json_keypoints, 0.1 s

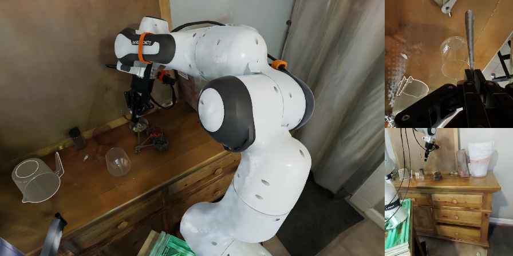R 303 454 224, -40 13 -91, -27 -96 -2, 8. Camera -198 -13 860, 62 30 -73, 42 -91 -1
{"arm": {"points": [351.0, 439.0, 333.1, 306.7, 467.8, 224.4, 299.1, 440.6, 224.0]}}

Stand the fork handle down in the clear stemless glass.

{"arm": {"points": [346.3, 445.3, 341.3, 294.7, 468.4, 234.9, 289.8, 448.7, 235.0]}}
